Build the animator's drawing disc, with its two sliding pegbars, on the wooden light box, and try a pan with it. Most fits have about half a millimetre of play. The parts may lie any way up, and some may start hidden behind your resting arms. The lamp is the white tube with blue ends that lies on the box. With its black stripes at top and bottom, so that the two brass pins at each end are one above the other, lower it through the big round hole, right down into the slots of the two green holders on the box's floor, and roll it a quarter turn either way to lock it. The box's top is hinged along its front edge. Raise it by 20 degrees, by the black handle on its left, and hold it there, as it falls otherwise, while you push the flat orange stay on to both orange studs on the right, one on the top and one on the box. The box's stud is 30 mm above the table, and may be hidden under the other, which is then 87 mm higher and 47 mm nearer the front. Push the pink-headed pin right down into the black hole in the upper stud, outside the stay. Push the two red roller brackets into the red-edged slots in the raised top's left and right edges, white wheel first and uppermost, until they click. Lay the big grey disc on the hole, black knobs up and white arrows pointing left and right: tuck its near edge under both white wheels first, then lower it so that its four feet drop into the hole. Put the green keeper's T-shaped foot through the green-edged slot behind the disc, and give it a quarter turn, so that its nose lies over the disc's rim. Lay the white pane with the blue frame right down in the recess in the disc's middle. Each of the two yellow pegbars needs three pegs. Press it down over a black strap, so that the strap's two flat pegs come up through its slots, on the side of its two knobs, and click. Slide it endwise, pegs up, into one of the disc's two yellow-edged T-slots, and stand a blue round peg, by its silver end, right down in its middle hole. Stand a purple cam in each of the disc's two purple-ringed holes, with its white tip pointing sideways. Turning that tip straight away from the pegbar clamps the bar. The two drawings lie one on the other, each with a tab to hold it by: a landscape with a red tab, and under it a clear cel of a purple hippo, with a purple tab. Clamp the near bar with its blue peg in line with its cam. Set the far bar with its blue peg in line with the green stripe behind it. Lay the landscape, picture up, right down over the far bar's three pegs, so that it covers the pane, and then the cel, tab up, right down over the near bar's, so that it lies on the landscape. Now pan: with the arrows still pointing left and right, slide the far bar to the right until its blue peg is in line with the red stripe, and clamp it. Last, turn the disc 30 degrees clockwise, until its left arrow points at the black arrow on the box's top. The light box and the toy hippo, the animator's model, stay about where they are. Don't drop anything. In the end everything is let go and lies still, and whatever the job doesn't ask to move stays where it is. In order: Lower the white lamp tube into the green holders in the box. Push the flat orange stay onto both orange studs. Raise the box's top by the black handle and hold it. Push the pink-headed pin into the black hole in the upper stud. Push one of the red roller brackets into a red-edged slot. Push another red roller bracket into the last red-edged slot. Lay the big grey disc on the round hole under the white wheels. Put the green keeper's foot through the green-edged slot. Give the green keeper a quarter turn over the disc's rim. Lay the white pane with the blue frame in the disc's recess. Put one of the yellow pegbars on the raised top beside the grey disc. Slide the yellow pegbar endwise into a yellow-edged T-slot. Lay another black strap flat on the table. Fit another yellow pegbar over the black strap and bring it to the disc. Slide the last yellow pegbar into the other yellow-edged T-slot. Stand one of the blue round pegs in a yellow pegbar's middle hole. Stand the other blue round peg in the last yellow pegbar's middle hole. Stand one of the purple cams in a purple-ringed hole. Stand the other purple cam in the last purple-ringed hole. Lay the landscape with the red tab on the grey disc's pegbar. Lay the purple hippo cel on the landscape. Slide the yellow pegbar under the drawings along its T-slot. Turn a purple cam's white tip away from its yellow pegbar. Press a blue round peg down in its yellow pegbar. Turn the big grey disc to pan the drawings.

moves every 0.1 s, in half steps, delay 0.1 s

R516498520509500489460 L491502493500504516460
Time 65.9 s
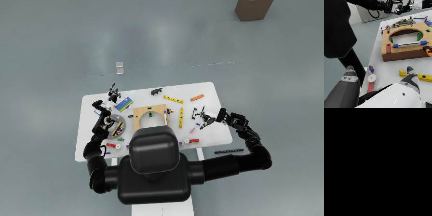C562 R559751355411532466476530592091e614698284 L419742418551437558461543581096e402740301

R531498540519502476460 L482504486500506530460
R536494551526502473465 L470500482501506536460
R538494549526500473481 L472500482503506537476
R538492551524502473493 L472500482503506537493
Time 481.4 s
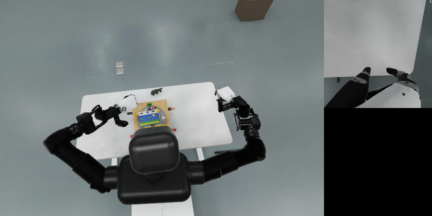C562 R593748399476594524480471594030e612700293 L451741379489587548593492536047e392675296

L466540546489486491500
L466548544489488491500
L468552542491488491500e504542531
L471558539491488493500e504546531
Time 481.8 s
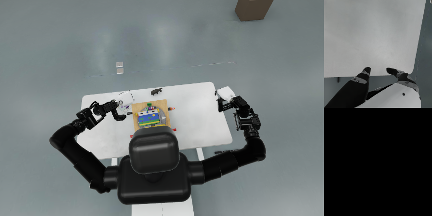C562 R593748399476594524480471594030e612700293 L444748389491591541588488545047e394680302

L473564535491490493500
L476566531493490493500
L478566527495490493500
L481566526495492493500
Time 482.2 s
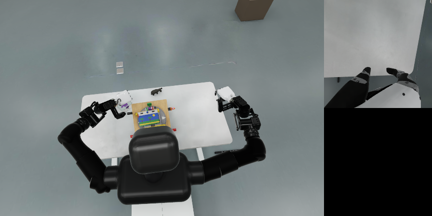C562 R593748399476594524480471594030e612700293 L439760396493593535584486553047e396689308

L481568524495492495500
L483570520494494497500
L490558515494496497500
L493548511496496498500
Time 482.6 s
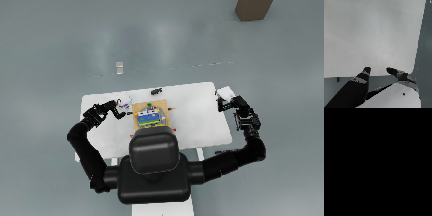C562 R593748399476594524480471594030e612700293 L435773401495595532581485557047e399698313

L495540509
L495536505498498498500
L497528506
L498518504
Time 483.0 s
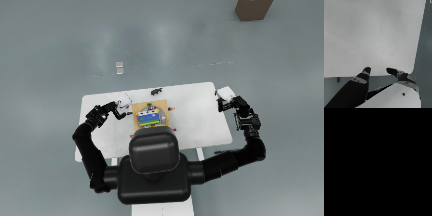C562 R593748399476594524480471594030e612700293 L434780403496595530579485559047e401704315

L500514500
L500514500
L500516502
L498516502
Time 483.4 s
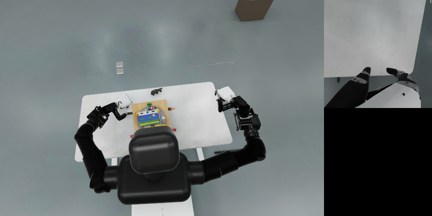C562 R593748399476594524480471594030e612700293 L434783403496595530579485559047e402706315

L498516500e498520498
L498514500
L498510500
L498504500
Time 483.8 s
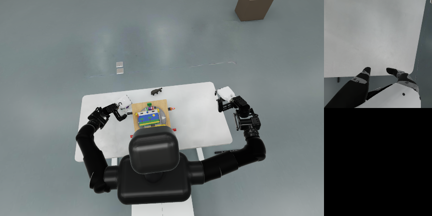C562 R593748399476594524480471594030e612700293 L434786403496595530579485559047e402709315

hold
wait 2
L498504500
L498510500
L498512500
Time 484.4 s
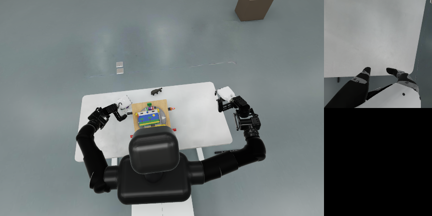C562 R593748399476594524480471594030e612700293 L434787403496595530579485559047e403710315

L498512498
L498508500
L498506500
L500504500
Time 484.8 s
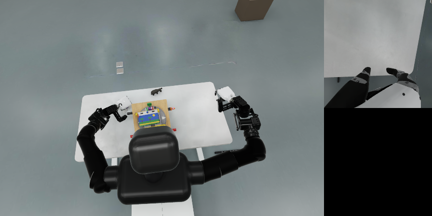C562 R593748399476594524480471594030e612700293 L434789402496595530579485559047e403711315

L500504500
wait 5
L500500500
hold
hold
hold
L500500500500500500460
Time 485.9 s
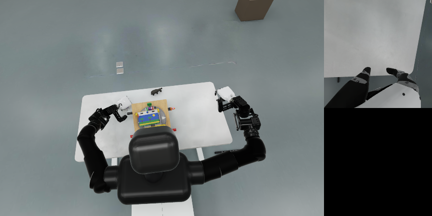C562 R593748399476594524480471594030e612700293 L434789403496595530579485559047e403711315

L500500500500500500460
L500500500500500500476
L500498500500500500479
L500498500500500500479
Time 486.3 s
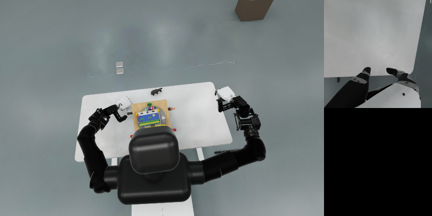C562 R593748399476594524480471594030e612700293 L434789403496595530579485559025e403711315

L500500500500500500479
L500484500
L500468500
L498458504
L498458504
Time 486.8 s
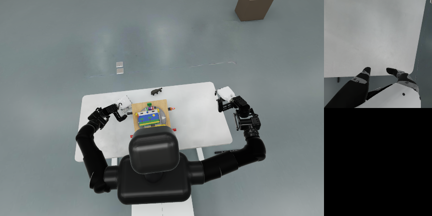C562 R593748399476594524480471594030e612700293 L434786402496595530580485559025e402709315

L498474504
L499488504
hold
hold
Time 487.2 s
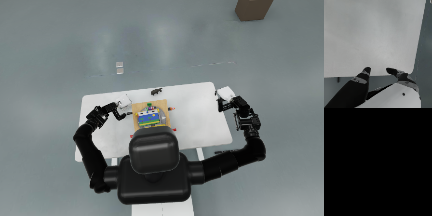C562 R593748399476594524480471594030e612700293 L434782402496595530580485559025e401705314

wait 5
L507466505502502500490
L513434512502504500490
L530410514506510501490
L543404512508514503490
L557406497508518503490
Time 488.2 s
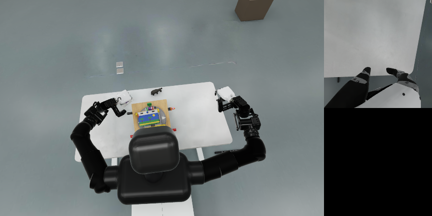C562 R593748399476594524480471594030e612700293 L438769404497595532582484555025e401699314

L562408488510520503490
L568418474509522505490
L571424465509522505490
L565442462508518503490e488476484
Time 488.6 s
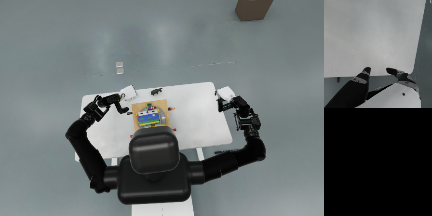C562 R593748399476594524480471594030e612700293 L451751401499592538589484542025e400689312

L555456463508516503490e488486486
L552468460506514503490
L552472456508514503490
L552476454508516503490
